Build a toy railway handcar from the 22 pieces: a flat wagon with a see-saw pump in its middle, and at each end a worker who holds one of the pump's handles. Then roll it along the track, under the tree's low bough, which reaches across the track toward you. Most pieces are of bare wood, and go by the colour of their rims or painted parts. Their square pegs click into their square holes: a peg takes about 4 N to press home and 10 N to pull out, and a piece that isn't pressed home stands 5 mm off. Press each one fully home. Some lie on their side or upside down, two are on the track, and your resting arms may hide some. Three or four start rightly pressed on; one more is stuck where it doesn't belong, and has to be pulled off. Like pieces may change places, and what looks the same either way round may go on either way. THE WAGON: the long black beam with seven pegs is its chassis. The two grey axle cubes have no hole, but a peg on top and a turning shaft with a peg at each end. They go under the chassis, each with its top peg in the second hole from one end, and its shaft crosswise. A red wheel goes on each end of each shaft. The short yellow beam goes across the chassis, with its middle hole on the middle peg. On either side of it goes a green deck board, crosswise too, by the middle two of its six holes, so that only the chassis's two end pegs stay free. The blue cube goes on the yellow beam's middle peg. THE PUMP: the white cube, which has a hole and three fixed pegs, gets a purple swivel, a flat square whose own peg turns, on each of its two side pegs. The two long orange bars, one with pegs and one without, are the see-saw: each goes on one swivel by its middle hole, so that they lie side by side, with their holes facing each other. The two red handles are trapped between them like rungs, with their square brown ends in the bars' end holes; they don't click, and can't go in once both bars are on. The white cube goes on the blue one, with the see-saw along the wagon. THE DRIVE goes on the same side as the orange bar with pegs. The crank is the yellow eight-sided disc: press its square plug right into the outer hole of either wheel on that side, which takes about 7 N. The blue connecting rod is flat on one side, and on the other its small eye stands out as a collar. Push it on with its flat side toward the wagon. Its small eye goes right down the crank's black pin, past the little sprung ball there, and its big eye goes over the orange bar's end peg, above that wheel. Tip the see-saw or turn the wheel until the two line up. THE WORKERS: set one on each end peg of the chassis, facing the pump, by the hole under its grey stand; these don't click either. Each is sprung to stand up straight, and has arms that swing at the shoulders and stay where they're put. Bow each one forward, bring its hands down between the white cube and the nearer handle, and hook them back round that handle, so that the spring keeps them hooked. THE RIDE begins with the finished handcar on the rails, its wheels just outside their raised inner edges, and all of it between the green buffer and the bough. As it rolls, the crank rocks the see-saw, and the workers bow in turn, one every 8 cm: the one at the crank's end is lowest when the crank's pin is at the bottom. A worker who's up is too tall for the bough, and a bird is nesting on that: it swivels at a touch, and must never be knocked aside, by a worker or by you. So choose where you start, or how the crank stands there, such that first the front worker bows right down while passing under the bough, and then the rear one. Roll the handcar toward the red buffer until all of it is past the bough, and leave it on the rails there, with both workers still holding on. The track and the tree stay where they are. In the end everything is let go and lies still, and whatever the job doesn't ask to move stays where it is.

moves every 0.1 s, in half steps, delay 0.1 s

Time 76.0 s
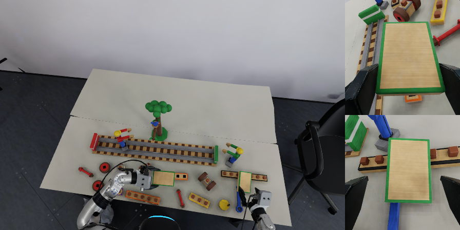C560 R588750302491545589596527496079e567722226 L488739309586549512489542410063e422723267

R508520503
R506518503500504502500
R500514498
R496510496
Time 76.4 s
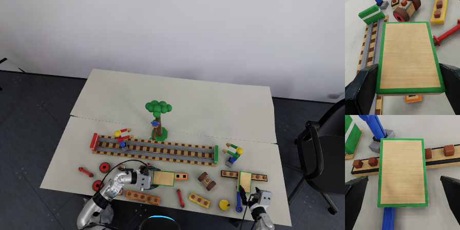C560 R590752303494543590596529493079e567724227 L488739309586549512489542410063e422723267

R498506496
R496506498
R496506496
R496506496
R496506498
R498506498
R498506496
R498506496
R496504496
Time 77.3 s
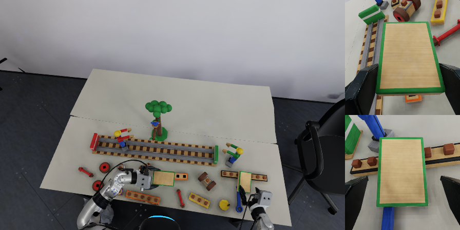C560 R590752303494543590596528492079e566724228 L488739309586549512489542410063e422723267

R496506496
R496504496
R496504498
R496504498
R493514511500498500500
R490520519504500500500
R490526523
R493522511
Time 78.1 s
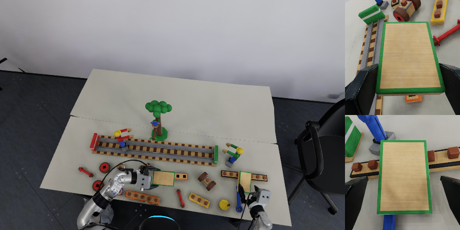C560 R589753306494541591595529493079e566725229 L488739309586549512489542410063e422723267

R495518511
R495516511
R493516515
R495516511
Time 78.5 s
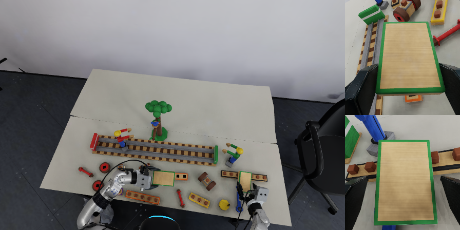C560 R589755309494541591596529493079e566727232 L488739309586549512489542410063e422723267

R495516511
R495514513
R495512509
R494512503
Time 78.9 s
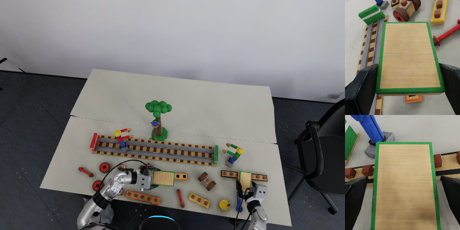C560 R589757311495541591596529493079e565728235 L488739309586549512489542410063e422723267

R494508499
R494506501
R494504501
R494504501
R494504501
R494504501
R494504499
R494504499
R494504501
R494506499
R496506498
R494506499
R494506499500498500460
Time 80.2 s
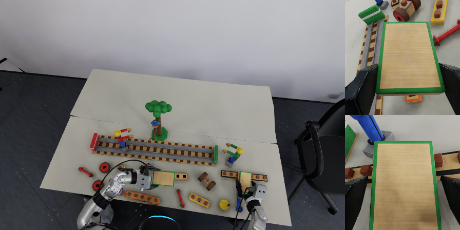C560 R589757311495542591596529492079e565728235 L488739309586549512489542410063e422723267

R494504501500498500460
R494504501500498500460
R494504499498498500460
R494504499498498500460
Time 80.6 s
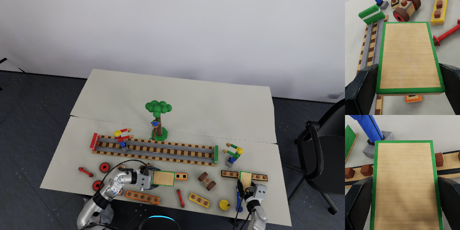C560 R589757311495541591595529492063e565728235 L488739309586549512489542410063e422723267

R494504499498498500460
R494504499
R494504499
R494504499
R494504499
R494504499
R496504498
